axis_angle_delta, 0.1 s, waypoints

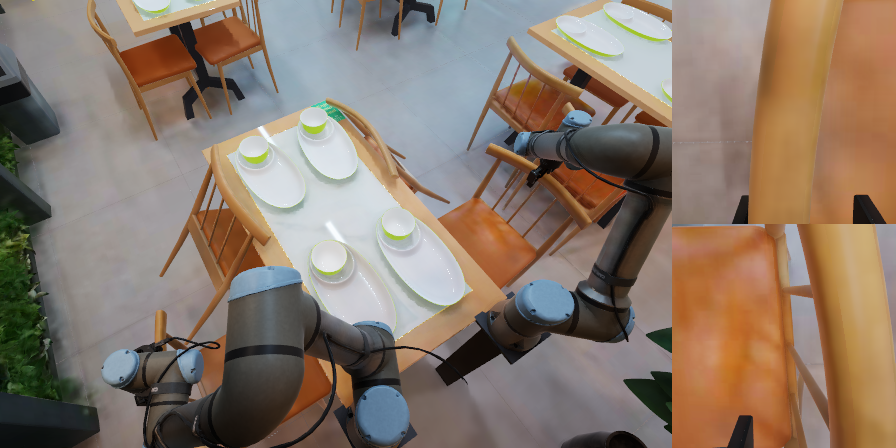R 364 -758 -31, 0 0 -100, 0 -100 0, 56. L 358 687 -30, -1 -1 -100, 0 -100 1, 57. Camera -6 367 1104, 45 -27 -85, -52 -86 0

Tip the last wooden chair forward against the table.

right position: 0.0 0.0 0.0; rotation: 0.28 -0.12 -0.95 0.6; gripper: 5.5
left position: 0.2 2.4 0.0; rotation: 0.64 -0.08 -0.77 1.1; gripper: 5.6
